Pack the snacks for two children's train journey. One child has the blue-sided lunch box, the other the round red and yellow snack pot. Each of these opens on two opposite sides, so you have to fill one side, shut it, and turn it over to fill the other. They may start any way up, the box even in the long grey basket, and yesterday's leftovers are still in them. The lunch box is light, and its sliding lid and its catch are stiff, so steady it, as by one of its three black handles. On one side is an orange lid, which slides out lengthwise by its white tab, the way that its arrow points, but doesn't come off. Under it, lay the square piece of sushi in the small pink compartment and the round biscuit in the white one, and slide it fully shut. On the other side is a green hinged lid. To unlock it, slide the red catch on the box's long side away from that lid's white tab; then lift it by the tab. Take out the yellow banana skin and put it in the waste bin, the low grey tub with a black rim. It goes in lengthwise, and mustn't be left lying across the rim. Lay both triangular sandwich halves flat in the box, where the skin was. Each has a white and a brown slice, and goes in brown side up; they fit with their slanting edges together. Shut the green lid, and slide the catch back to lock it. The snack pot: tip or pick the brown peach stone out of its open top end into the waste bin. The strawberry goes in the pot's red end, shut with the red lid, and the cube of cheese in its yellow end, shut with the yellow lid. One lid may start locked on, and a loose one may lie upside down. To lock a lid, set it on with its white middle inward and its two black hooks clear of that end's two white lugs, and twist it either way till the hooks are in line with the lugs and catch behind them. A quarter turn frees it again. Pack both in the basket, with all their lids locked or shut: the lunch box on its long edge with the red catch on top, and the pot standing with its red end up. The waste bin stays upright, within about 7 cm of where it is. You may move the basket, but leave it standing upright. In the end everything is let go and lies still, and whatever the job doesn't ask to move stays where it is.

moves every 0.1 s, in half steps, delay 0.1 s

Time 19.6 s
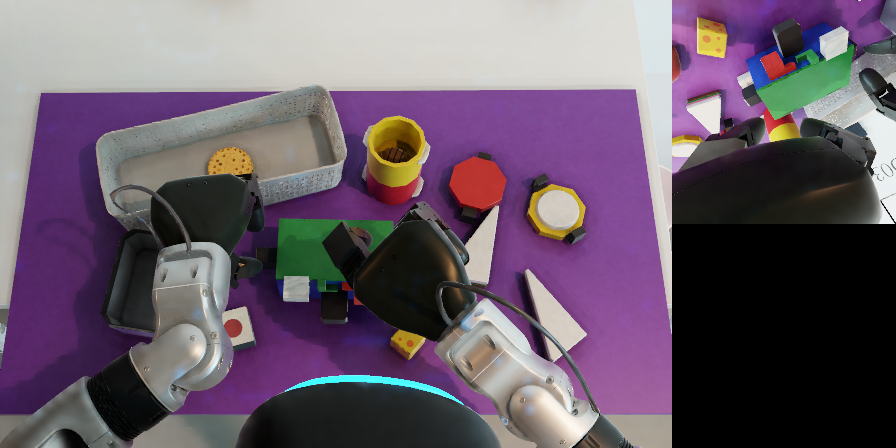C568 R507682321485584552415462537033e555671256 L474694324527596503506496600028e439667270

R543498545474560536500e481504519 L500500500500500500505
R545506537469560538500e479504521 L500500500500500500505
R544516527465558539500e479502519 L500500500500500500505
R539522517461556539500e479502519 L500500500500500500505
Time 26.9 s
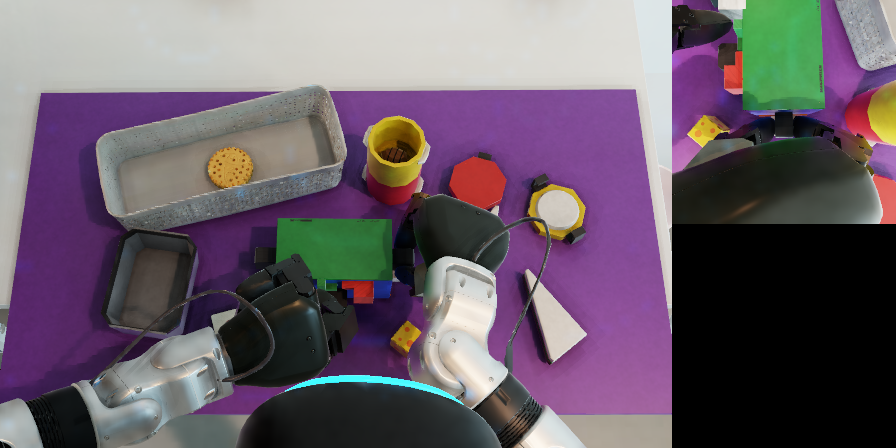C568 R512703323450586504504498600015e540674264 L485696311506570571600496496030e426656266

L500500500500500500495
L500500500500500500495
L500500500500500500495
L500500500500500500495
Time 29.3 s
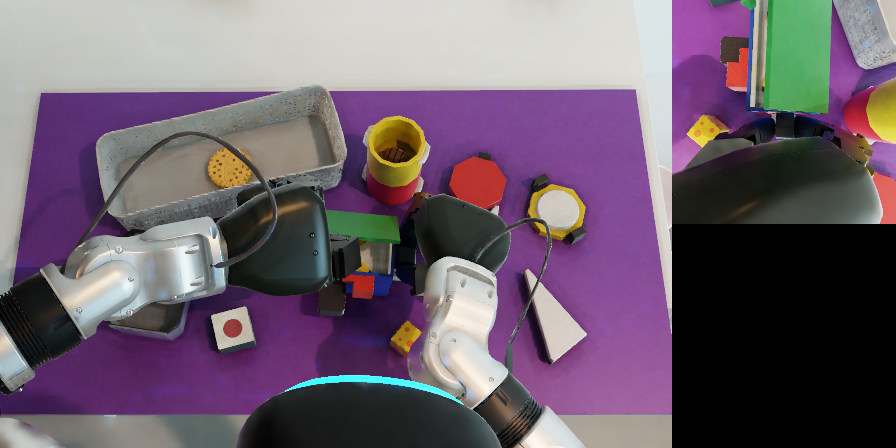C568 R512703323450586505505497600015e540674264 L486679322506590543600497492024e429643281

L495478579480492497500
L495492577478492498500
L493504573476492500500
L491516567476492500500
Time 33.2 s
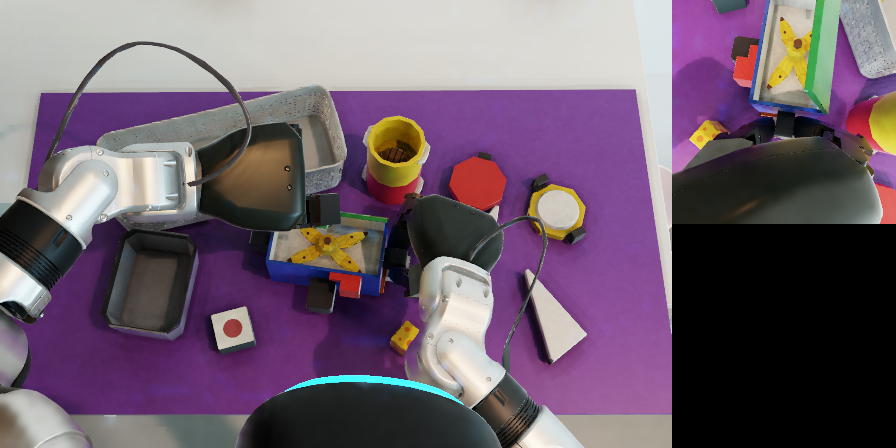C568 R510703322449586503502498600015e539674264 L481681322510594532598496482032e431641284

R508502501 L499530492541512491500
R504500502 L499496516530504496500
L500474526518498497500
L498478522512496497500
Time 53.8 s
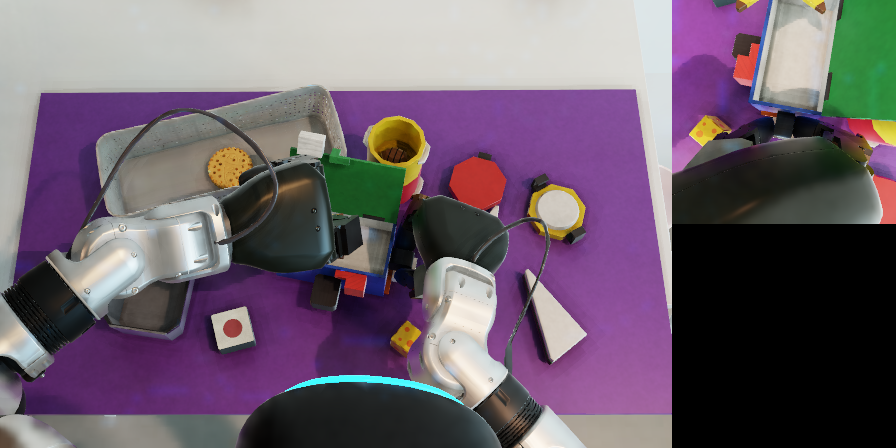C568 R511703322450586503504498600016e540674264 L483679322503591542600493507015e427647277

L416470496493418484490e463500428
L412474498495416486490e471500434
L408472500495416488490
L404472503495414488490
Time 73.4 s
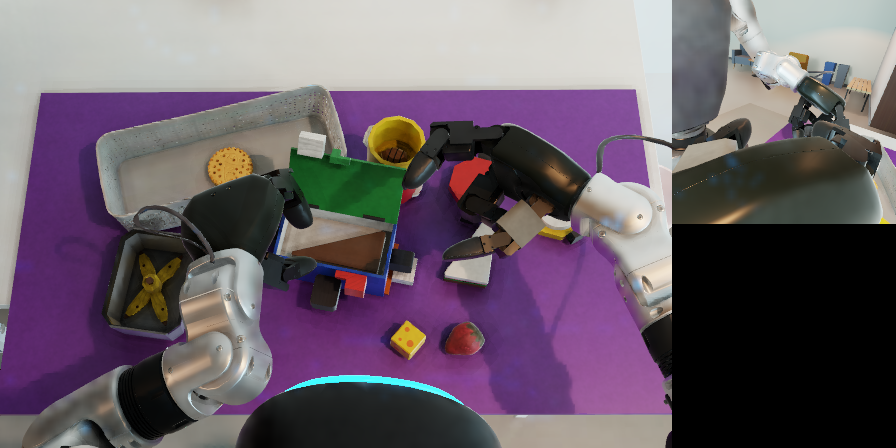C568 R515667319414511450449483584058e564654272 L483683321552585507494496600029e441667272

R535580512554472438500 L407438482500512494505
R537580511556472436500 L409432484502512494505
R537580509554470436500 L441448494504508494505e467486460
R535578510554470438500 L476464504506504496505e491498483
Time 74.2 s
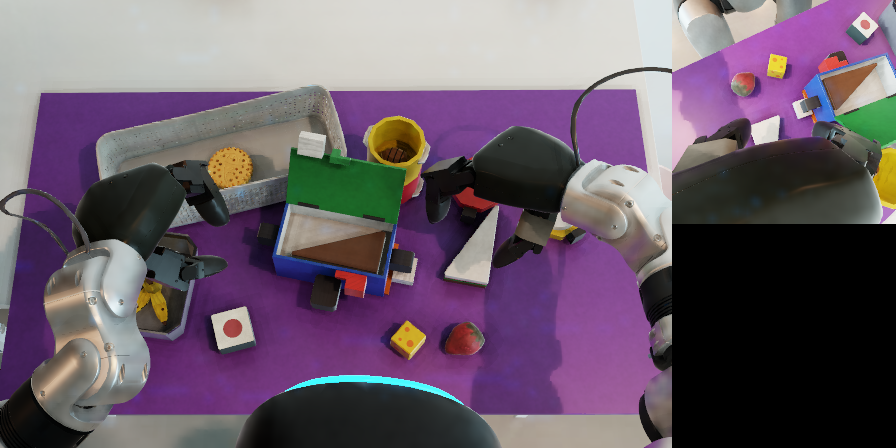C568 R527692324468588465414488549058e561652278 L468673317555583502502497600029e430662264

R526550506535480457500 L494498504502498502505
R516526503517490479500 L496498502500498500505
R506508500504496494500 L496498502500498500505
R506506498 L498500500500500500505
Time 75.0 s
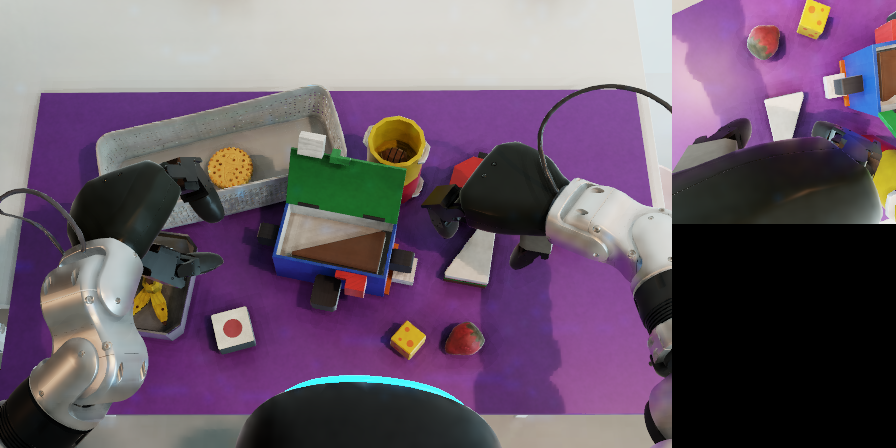C568 R530699325487597477408497540058e561652277 L467673318555584503501496600029e429662263

L500500500500500500505
R497528492 L514494495516522499506
R493556486 L525486490532544496506
R493554486 L535478488544560493507
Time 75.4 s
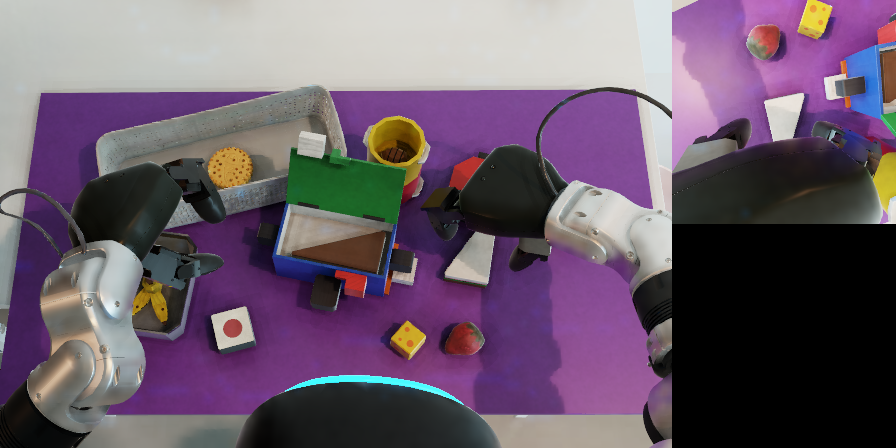C568 R529702324487597478408496539058e560653277 L468673317555583503510490599029e429663261

R497538490 L539468489549566491507
R502518496 L539468487551566488508
R500510496 L539470485549566487507
R500506496500500500460 L539472483549566489508
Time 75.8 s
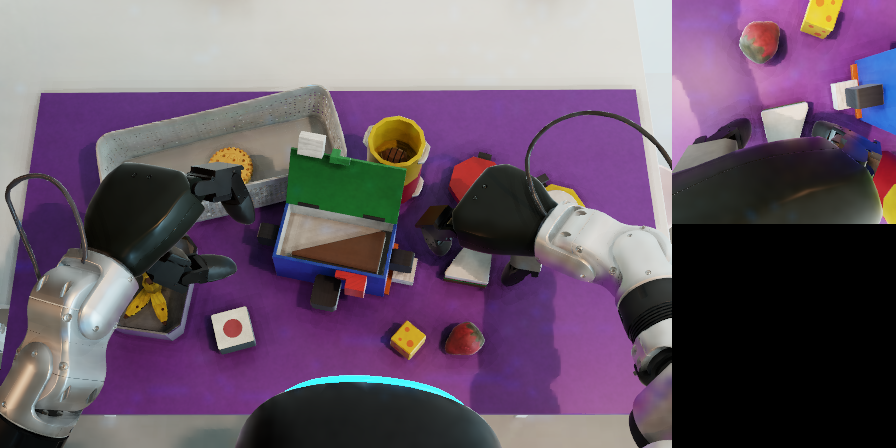C568 R529706323487597478408497539058e559655277 L474669316560580505540465585031e429663256

R498504496500500500460 L537472483547566489507
R498504498500500500460 L537474481547566489508
R500502498500500500466 L537478479543566489507
R500478498500500500470 L535480478543566489508
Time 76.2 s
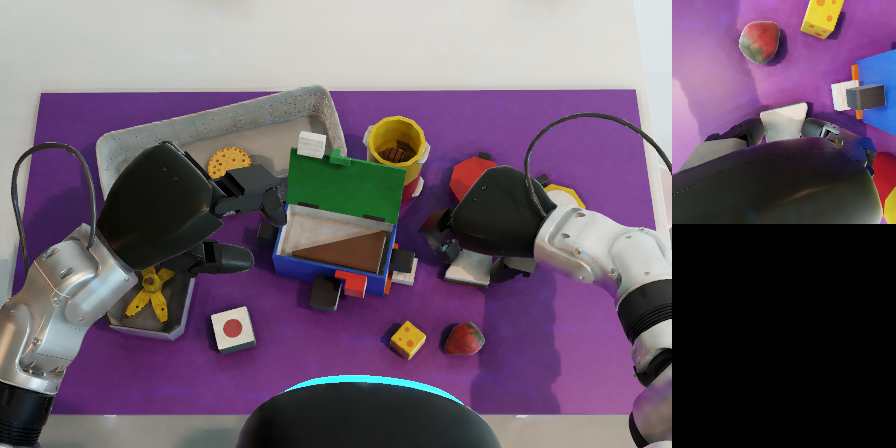C568 R529707323487597478408497539034e560655277 L480664314566575505566439545034e429662263

R500452498500500500470 L533482478543564491507
R492434499490504507470 L533484478543564491508
R484428501483506513490 L533484480543562491507
R474436498459514523490 L533486480541564491508
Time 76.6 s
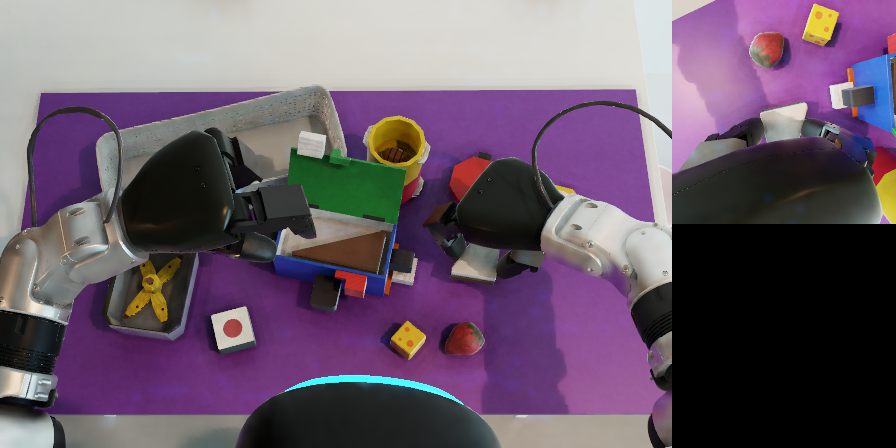C568 R529700322488596475408499540034e561653276 L486660313570572502572430505037e433660273

R470442494444520530490 L531486480541564491507
R465448492432524537490 L529486480544564493508
R469450490430524537490 L527486480544564493507
R469448492431526539490 L511504487528540502506
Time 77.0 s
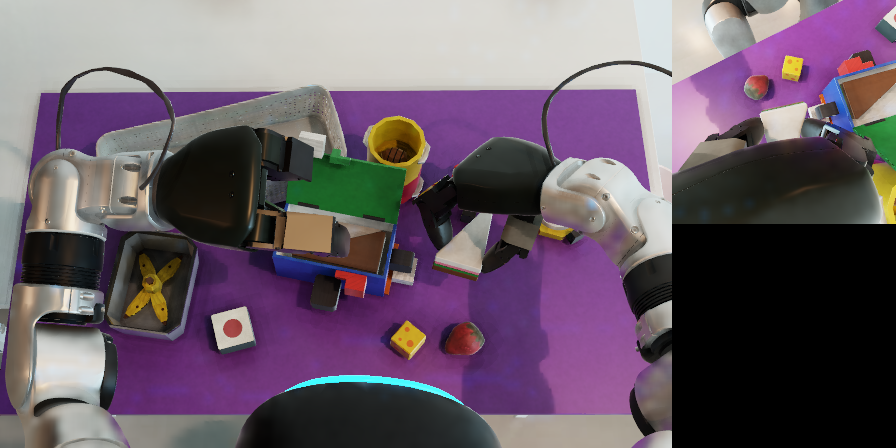C568 R523691321468576444414501551034e557652280 L492655310574567494558432454040e442656286

R469448492430526537490 L507510491512522503506
R469448492428526537490 L502504494502506500505
R467450492428524537490 L504496498500502498505e486482501
R469450490428524537490 L504492498500502496505e484480501
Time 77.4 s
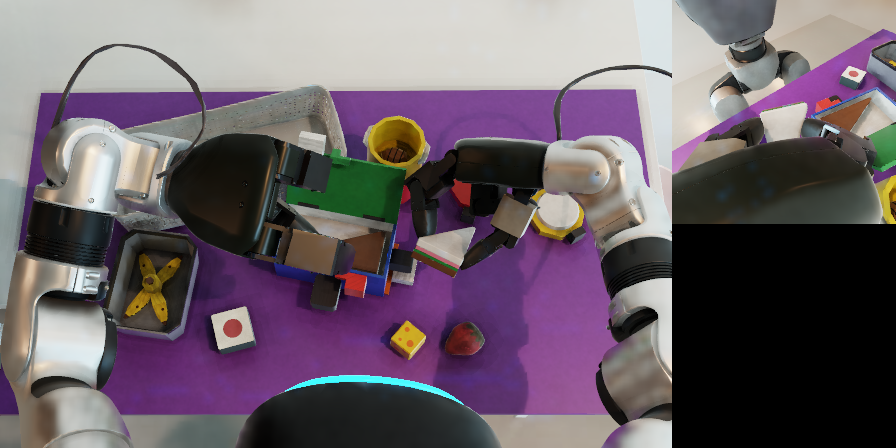C568 R518683319446539425422509562034e553652283 L493657309571570492556437447040e442651289

R467448488428522535490 L506490496500504496505
R467448488428522535490 L508492495500504494505
R463448487426522537490 L502494500500500498505
R465448486426522537490 L500496500500500500505
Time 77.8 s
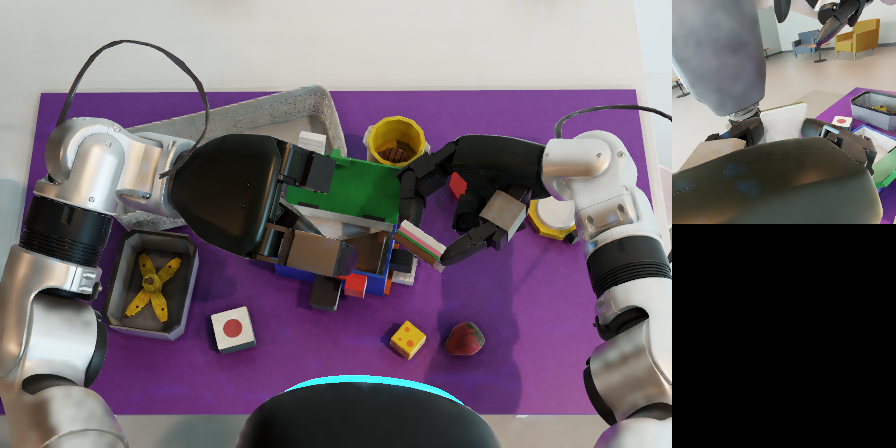C568 R513676317431494428429523567034e552654283 L493656309572569490554436446040e441649289

R465446486428520537490 L500498500500500500505e484478499
R465446488428520537490 L498500500500500500505e482474499
R467446490428522537490 L500502500500500500505
R467444490428522537490 L504502498498500498505
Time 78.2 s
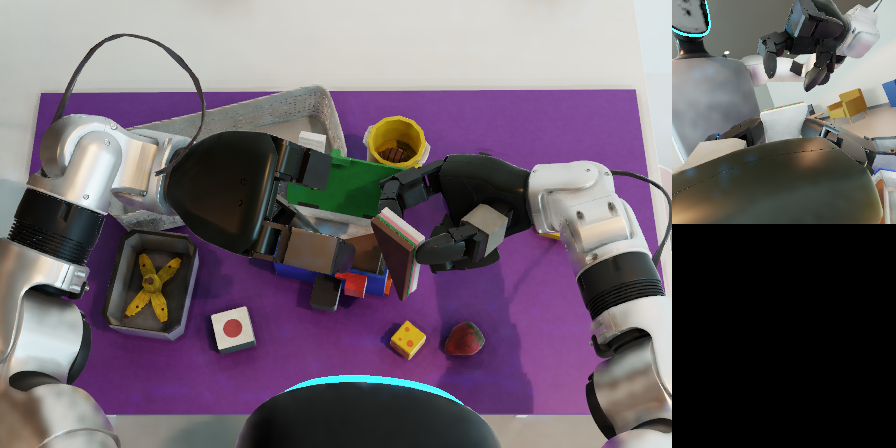C568 R507668315427452451433537564034e553658280 L494656308572569490554436445040e439647289

R465442488430522537490 L498498500500498500505
R475456490456512527490 L496498502500498500505
R487470493481502515490 L498500502500500500505
R498484498496498506490 L500502502500500500505
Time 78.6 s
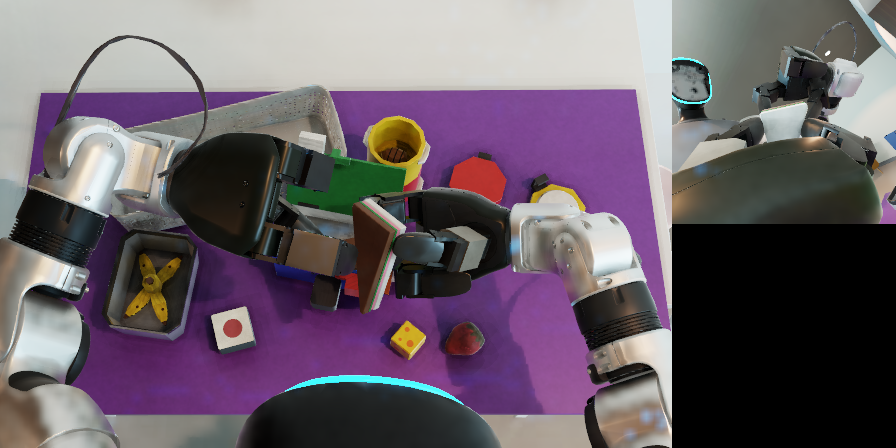C568 R504662314432431476433546558034e553662276 L494656308573568490553435446040e439647289

R498492498 L498504502500498502505
R498492498 L498502502500498502505e494490500
R498492498 L500500500500500500505
R498492498 L500498498500502500505
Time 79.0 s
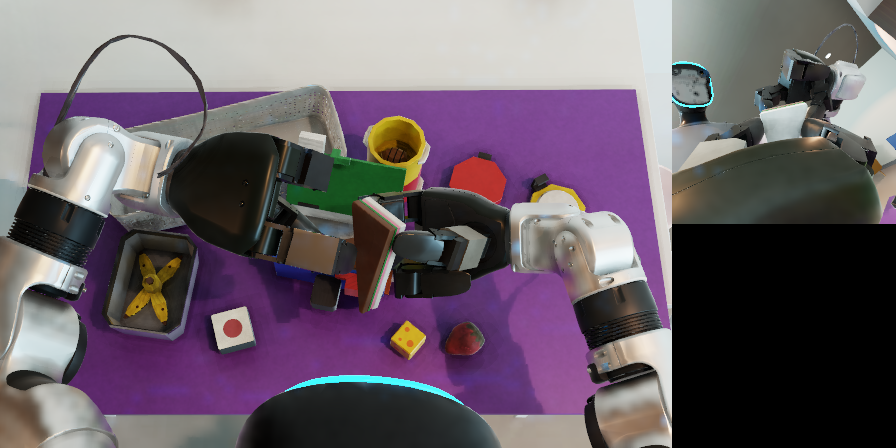C568 R503662314432430476432546557034e553662276 L493656309572569491555436446040e438646289

R498494498 L502498498500502498505
R498496498 L500498500500500500505
L500500500500500500505
L500500500500500500505
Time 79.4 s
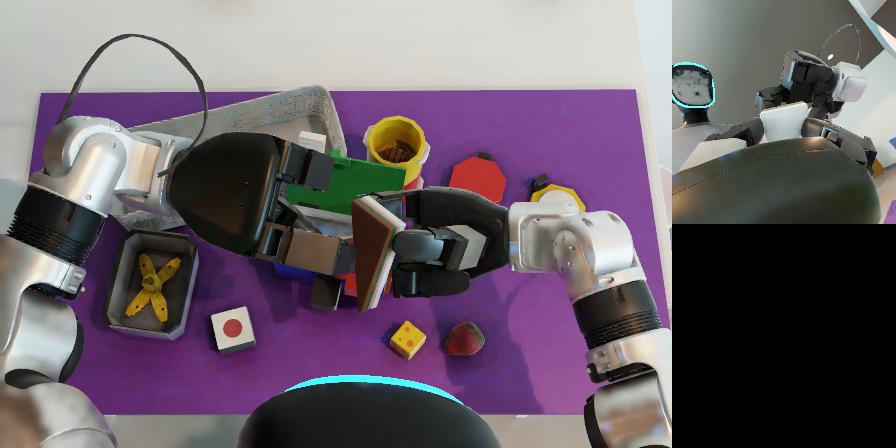C568 R503661314433429476431545557034e553662276 L493656309572569490554436446040e438646289

L500500500500500500505
L500498500500500500505
L500498500500500500505
L500500500500500500505
L500502500500500500505
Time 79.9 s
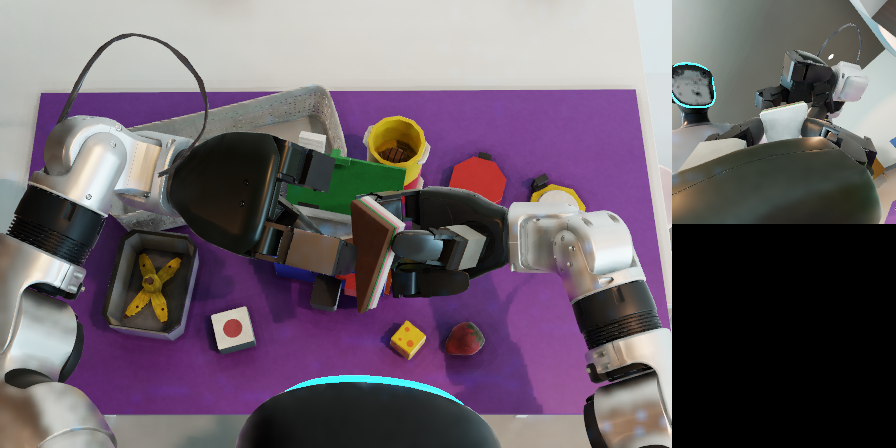C568 R503661313434429476431545557034e553662276 L493656308572568490554435446040e438646289

L500500500500500500505
L516514501502498500505
L532528500502498500505
L538534499502498500505
L536532498502500500505
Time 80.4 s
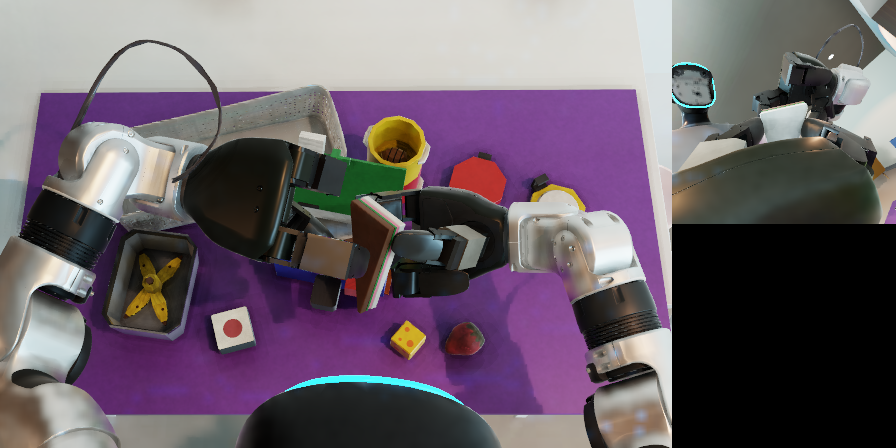C568 R503661313434429476431545557034e553662276 L498659308573568491554435446040e440648289

L524526498502500502505
L516518499500500502505
L506512500500500502505
L504508500500500500505
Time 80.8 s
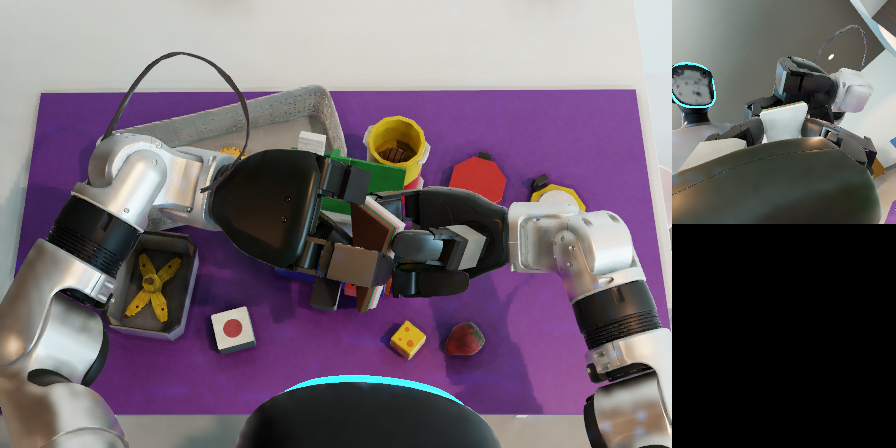C568 R503661313434429476431545557034e553662276 L501662308572568492554436445040e442650290

L502506500500500500460
L502504498498500500460
L502504498498500500470
L502502498498500500477
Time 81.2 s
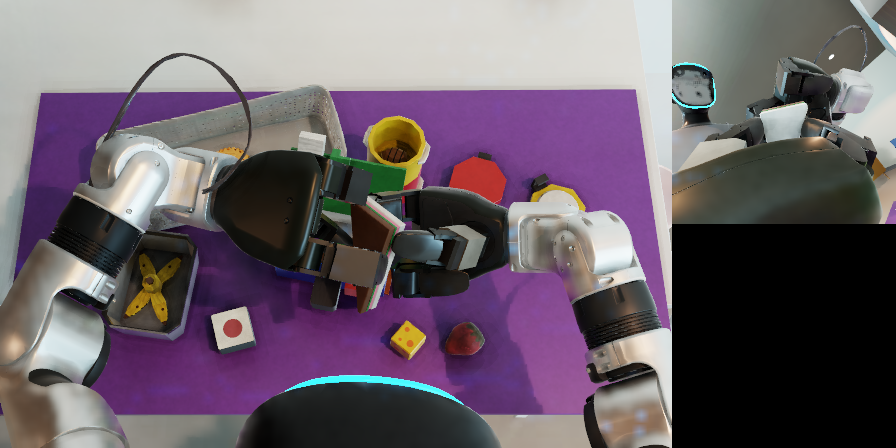C568 R503661313434429476431545557034e553662276 L501662308572569492554437445027e442650290

L502502498498500500477
L502502498498500500477
hold
hold
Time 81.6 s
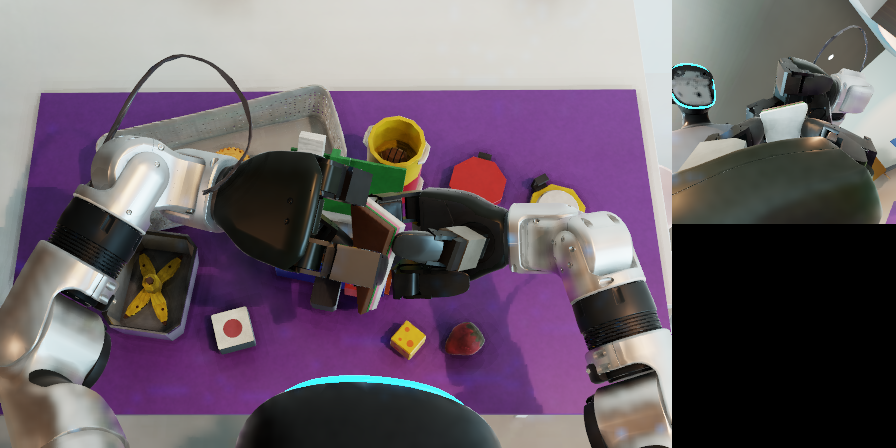C568 R503661313434429476431545557034e553662276 L501662308572569492554436446027e442650290

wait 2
R500500502502502500526
R500500502502502500526
R500498502502500500522
R500500498498498500513 L498496502
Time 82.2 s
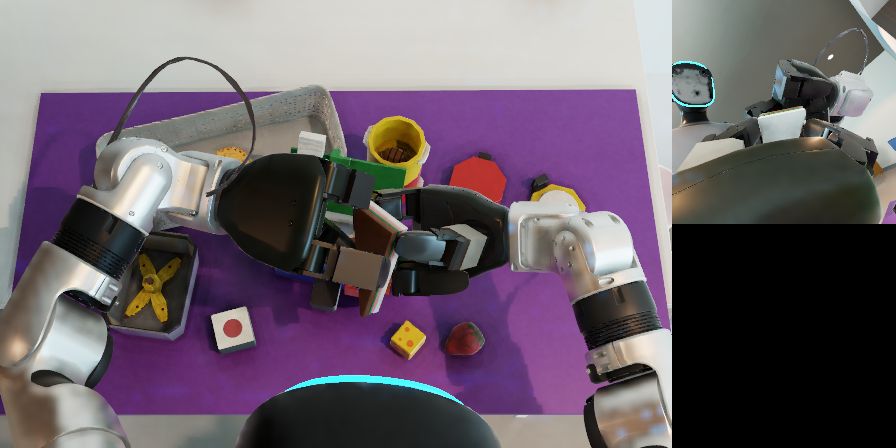C568 R503661314433430475432544558045e553662276 L501663308572569491554436446027e442650290

R500504498498498500509 L496496502
R502506498496500498507 L498496502
R502506498498500498506 L498496502
R502504498498500498505
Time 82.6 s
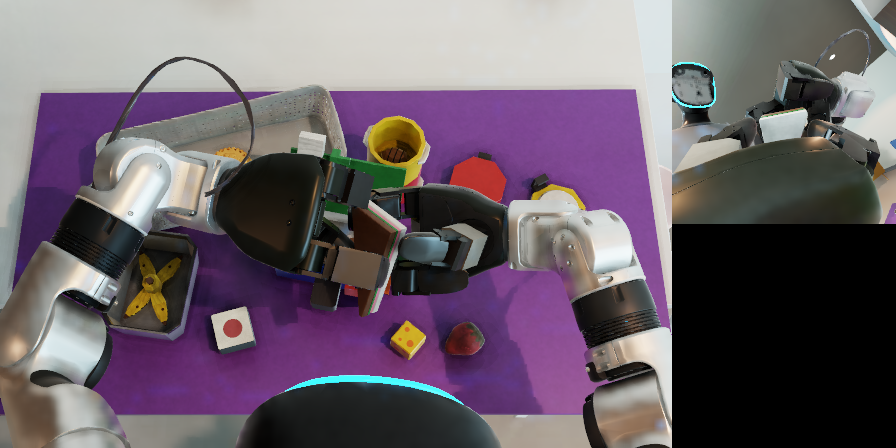C568 R503661314434429475431544557049e553661276 L501663308572569491554436446027e442650290

R500502500500500498505
R500502500500500498505
R500502500500500498505
R517518507500500500505
R533536512
R547538513509502487500 L497510510486476499490
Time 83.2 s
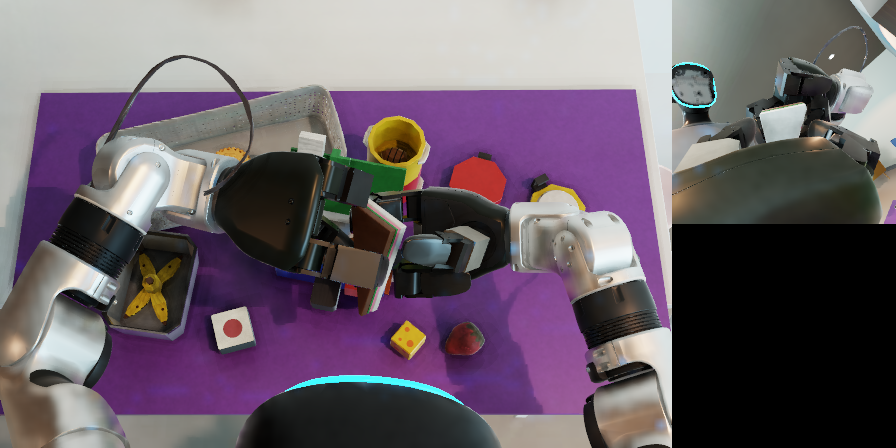C568 R504662314434429475431545557050e553661276 L501663308572569491554436446027e441651289

R553532510518504475500 L493520521470454498490
R554516504531504460500 L492522527460436497490
R552508500539502453500 L494514530460434495490
R552500496544502447500 L494512530462434495490
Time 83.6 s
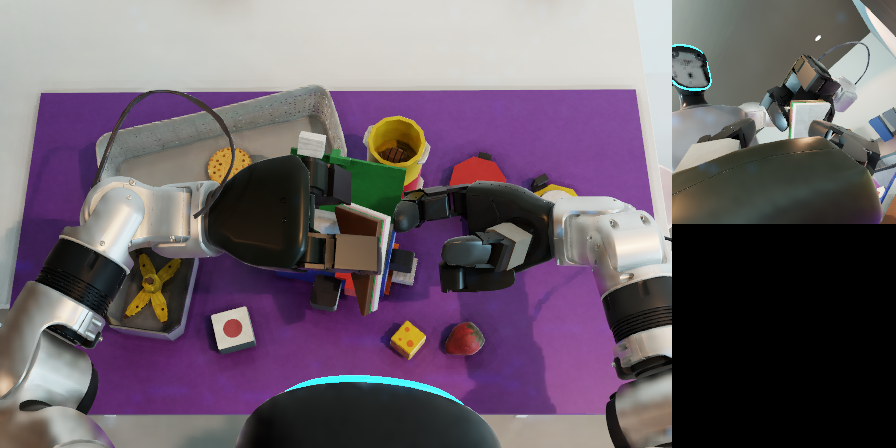C568 R515668316420448468442549566050e558657275 L499669311573568500567428481027e438657281

R550500497544502445500 L494512530462434497490
R532500498530502464500 L494516530460434497490
R512496501515502485500 L494516530460434497490
R502498504506502498500 L494518530460434497490
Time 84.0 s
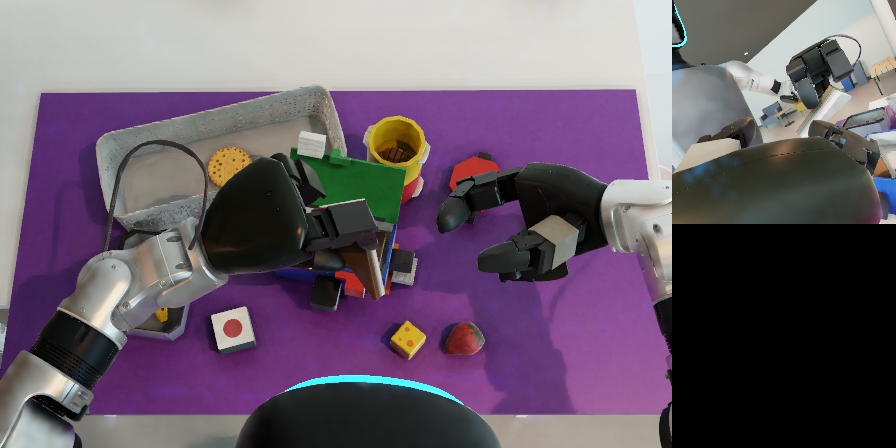C568 R521668314411475461454548574050e564654273 L498673316571569511565429526027e435664270

R504496504 L492520531460432499490
R504498504 L490522531460432501490
R504498504 L488524531462432503490
R502498504 L486526529462432503490
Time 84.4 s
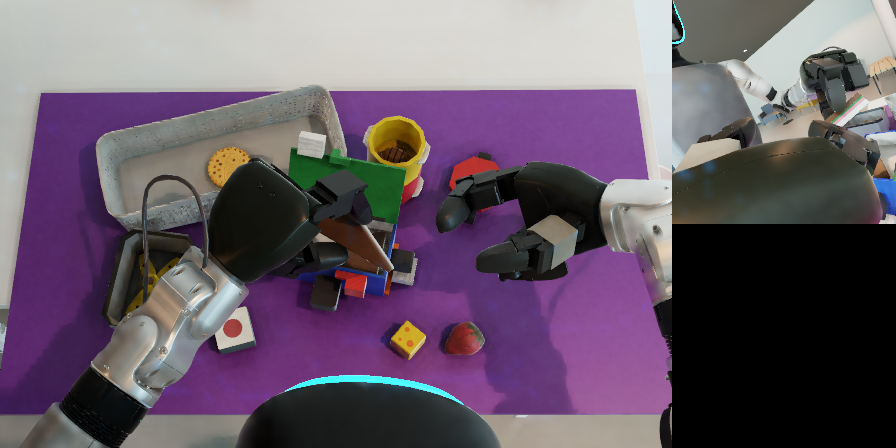C568 R521668315411475462454548575050e564654273 L497677321566572520545440566027e440671263

L486528527460430503490
L488530523458432503490
L488530523458432503490
L487530521458432503490
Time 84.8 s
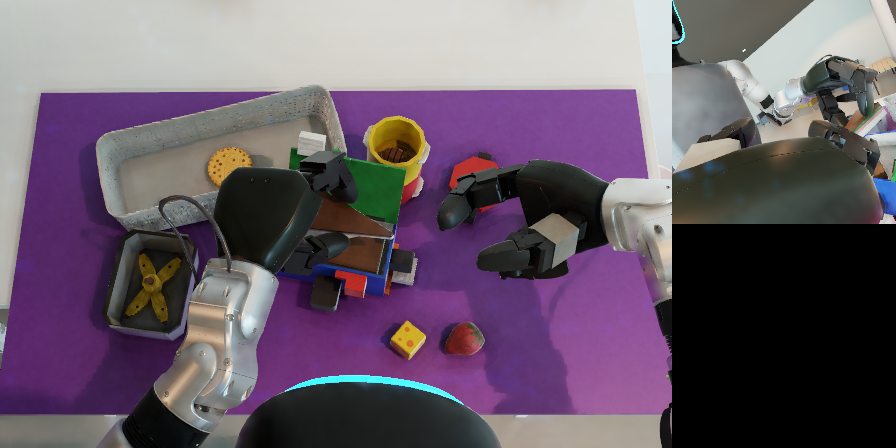C568 R521668315411476462455547576050e564654273 L495681326558578525512461591027e452675263

L487534521458432503490
L489526511472454504490
L492516501488478505490
L496506494498496506490
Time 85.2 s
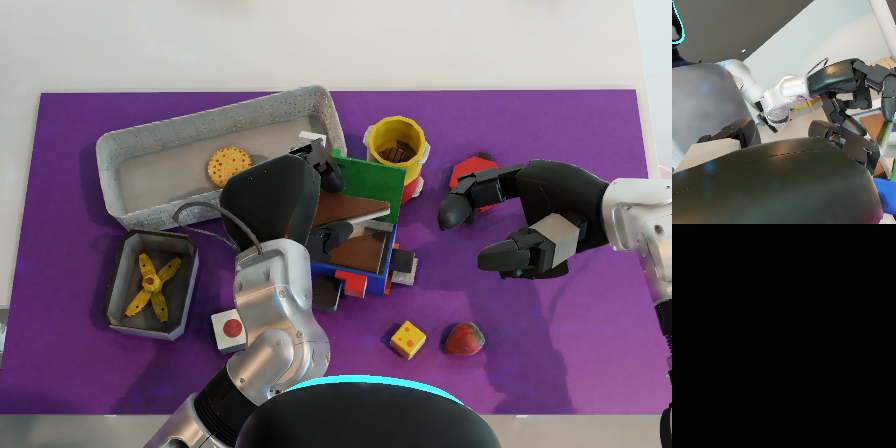C568 R521668315411476462455547576050e564654273 L493686330550583526484480597027e462676268

L504498494
L504498494
L504496496
L504498496
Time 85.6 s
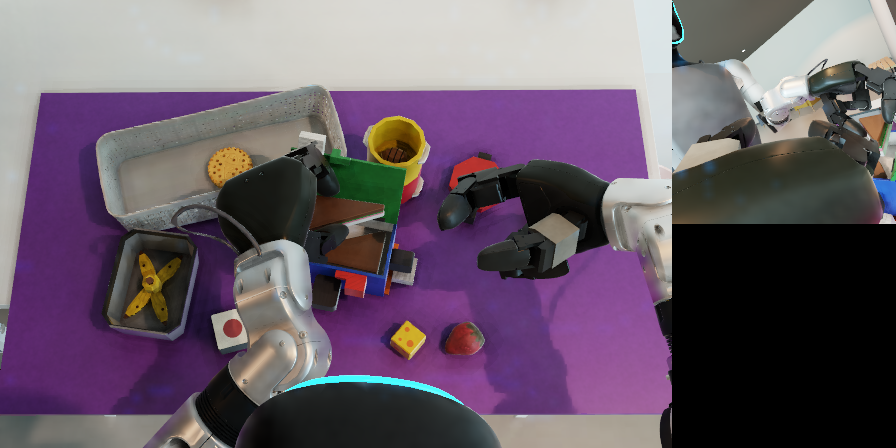C568 R521668315411476462455547576050e564654273 L493686329548584526484480597027e462676268

L504498496
hold
hold
hold
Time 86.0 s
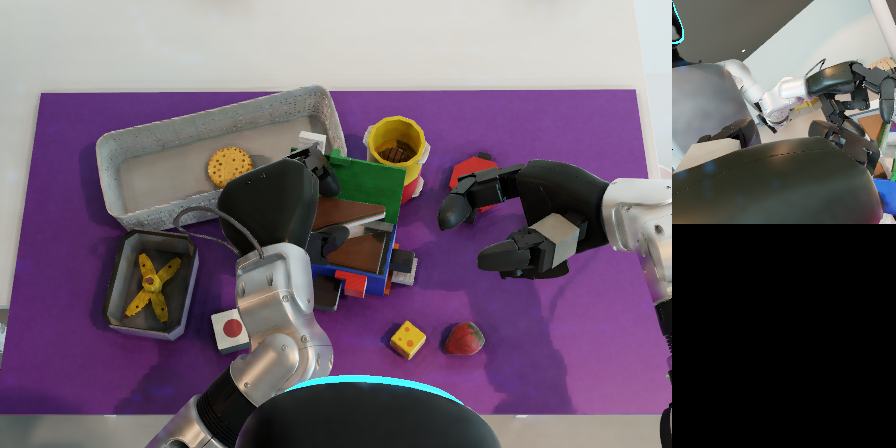C568 R521668315411476462455547576050e564654273 L494686329548584526485479597027e462676267

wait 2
L494504502498498500490
L488506503498498502490
L488506503
L492506503
L494514502
L494522502
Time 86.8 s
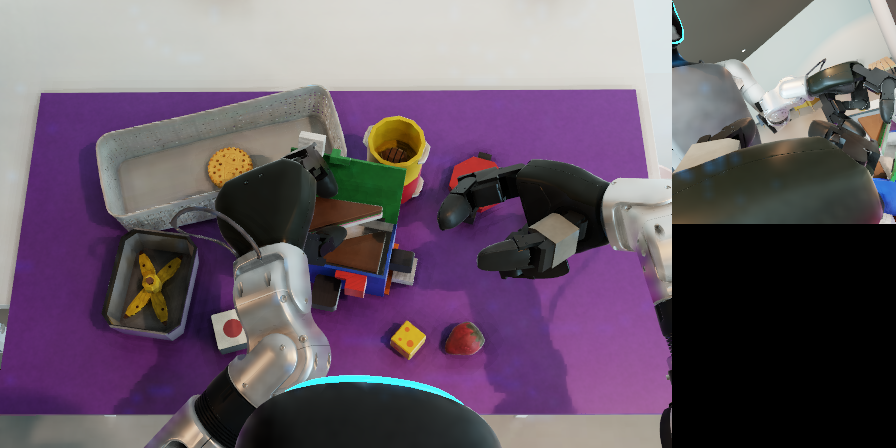C568 R521668315411476462455547576050e564654273 L493686329547584526484479596027e461676267

L496522502
L500516502
L500510502
L498506502
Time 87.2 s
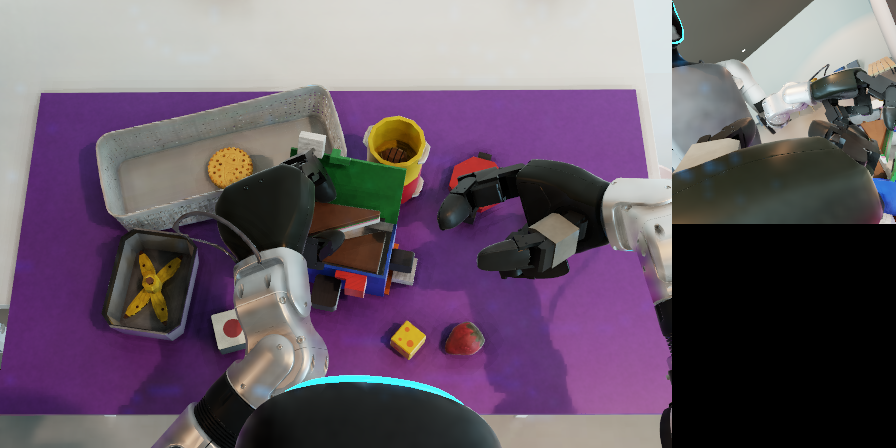C568 R521668315411476462455547576050e564654273 L493689329547584526484479597027e461677266

L498504502498500500514
L498502500498500500514
L498502500498498500512
L498502502498498500508
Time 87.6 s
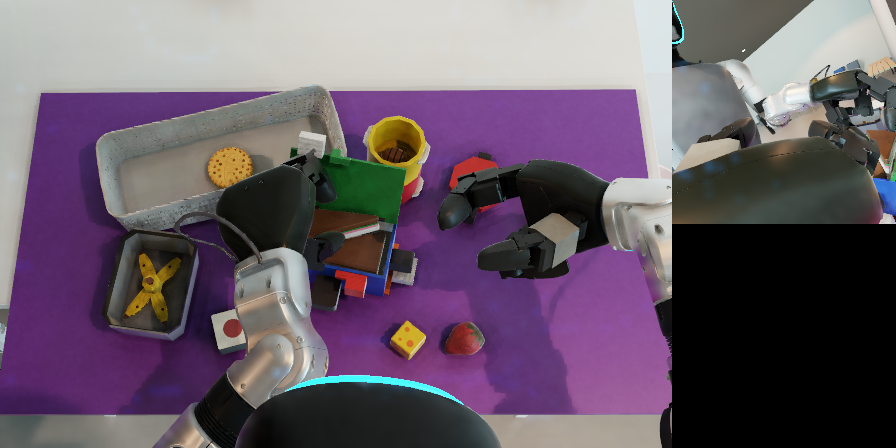C568 R521668315411476462455547576050e564654273 L493690329547584525485480597029e462677266

L498500502500498500507
L498500500500500500506
L498500500500500500505
L500500500500500500505
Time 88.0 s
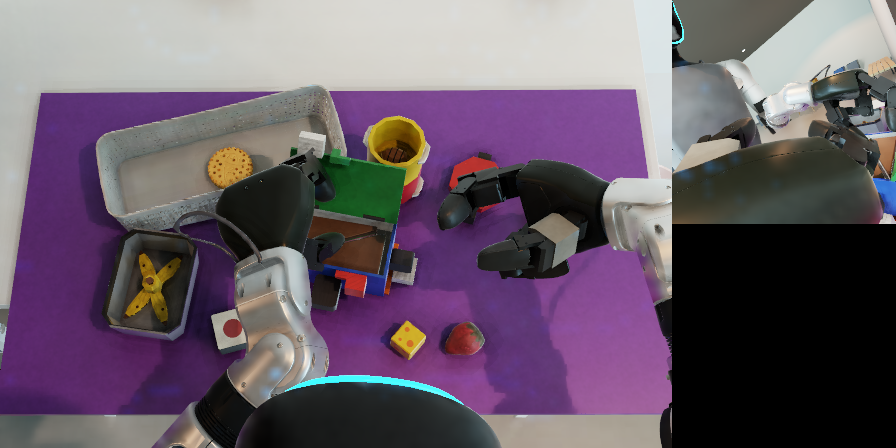C568 R521668315411476462455547576050e565654272 L492690329547585526484480597031e460677266

L500500500500500500505
L500500500500500500505
L500500500500500500505
R498526504513512485500 L489480483500500500505
R497550508528522468500 L478460465500500500505
R493564511537530457496 L478448471509520509505
R493564515543530453500 L487450485513540517505
R493564517543532453495 L496458500518560527505
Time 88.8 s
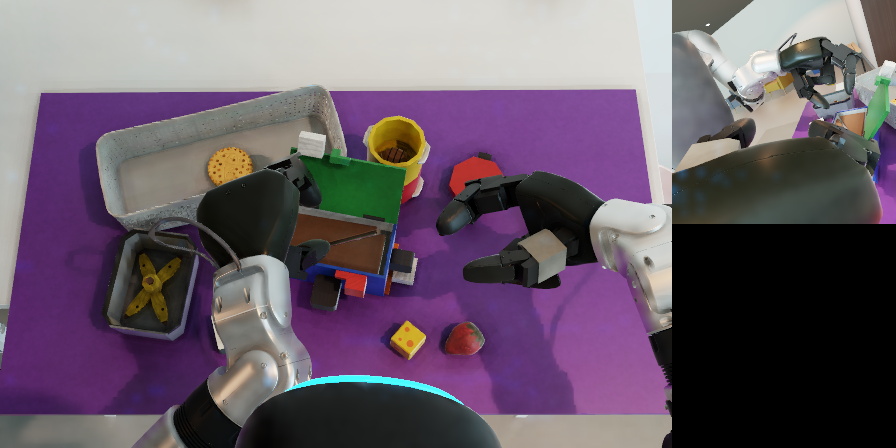C568 R521677316404497473474542587050e565658268 L489684326545586525490477597031e455676266

R493564517543532451500 L507460508518570529505
R493564519545532451494 L507462514520574529505
R495566516543532451495 L507460514520576529505
R495570512541532451493 L503464518520574527505
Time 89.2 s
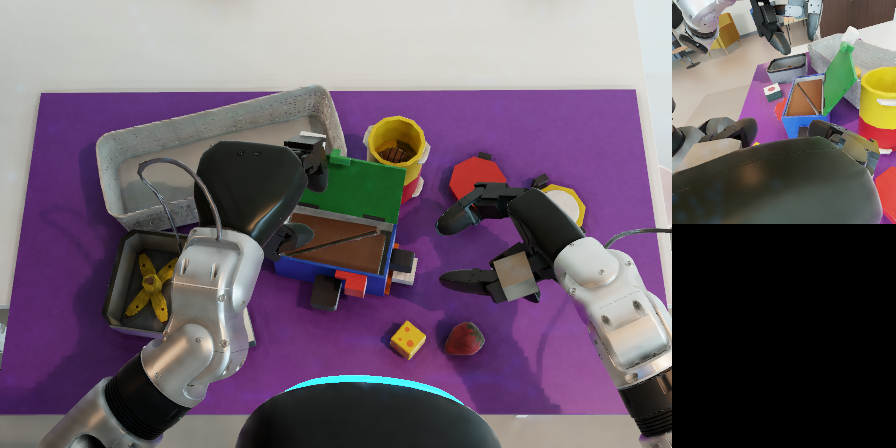C568 R520690319405532499506520598046e562665261 L489676327536592517541468586031e442668272

R493570511543532451494 L501468520518572527505
R494544506528520466500 L500474524518572525500
R494520500515506483500 L500478526518572525500
R500506498504500494500 L498486530518572525500
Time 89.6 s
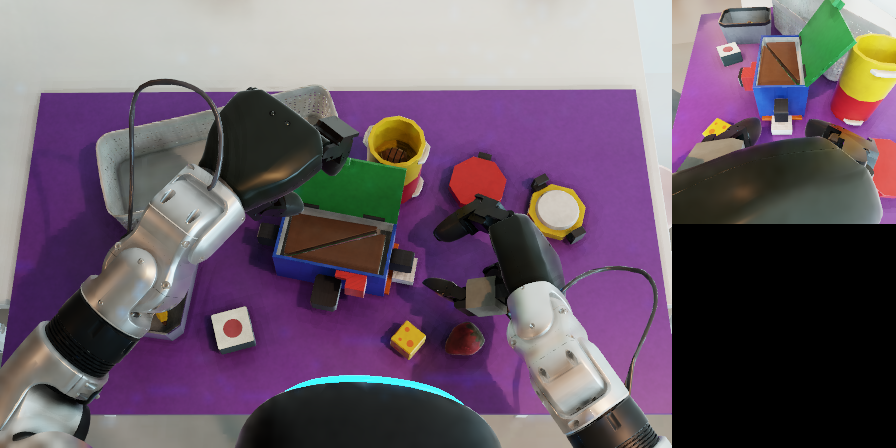C568 R520698322415549520523499597042e557670257 L489671332525595516579470554031e437657280

R496506494 L496496532516572527500
R496506494 L493502537516572529500
R496506494 L491506537516570529500
R496504494 L488512535514570531500
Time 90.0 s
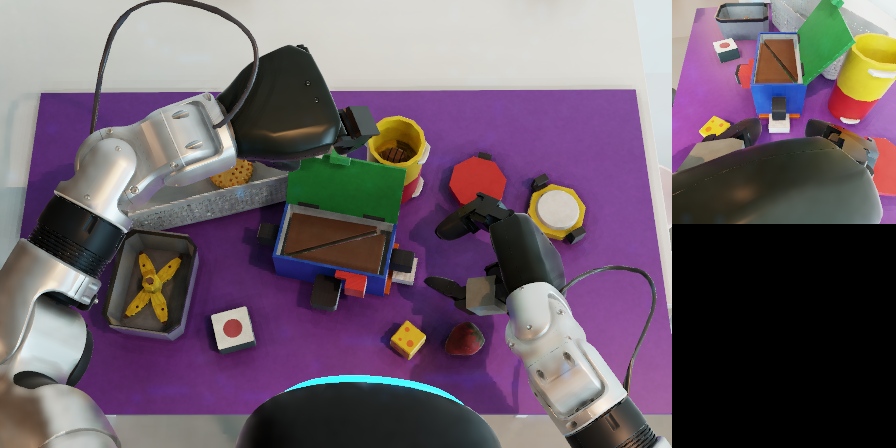C568 R520698322416550520522499597042e557670257 L491669337517596520597480515031e442646290

R498502496 L484514533512570533500
R498500498 L475518518504542524500
L460516507497512516500
L464502506498496504500
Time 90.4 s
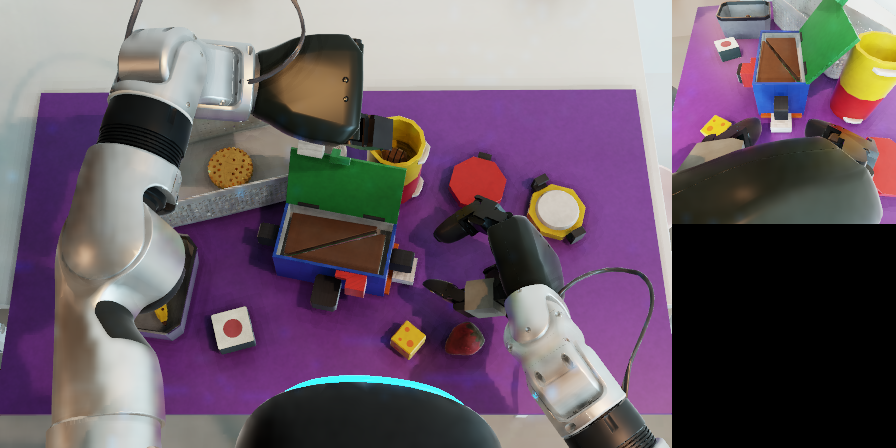C568 R519699321416550520522499598042e557670256 L492671342510597523597495477031e460631300

L490494505
L500488504
L500488506
L502488506
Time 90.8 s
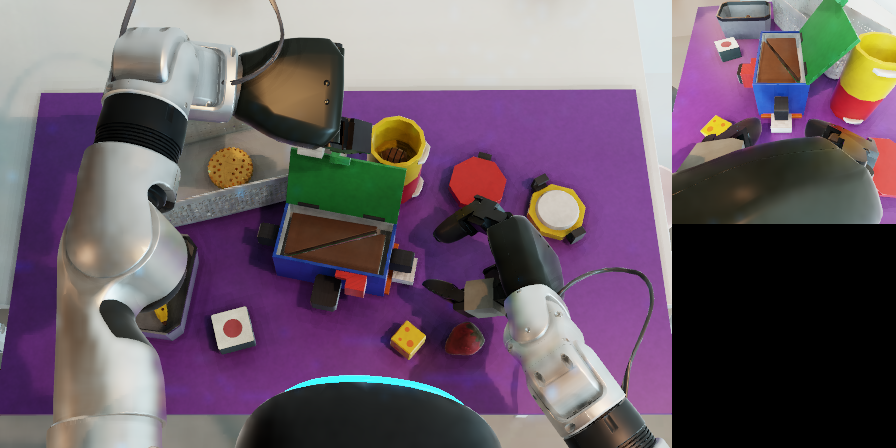C568 R519699321416550520522499598042e557670256 L489672342507597522597498477031e460631300

L504488504500496494500
L504492502
L504494502
L500496502
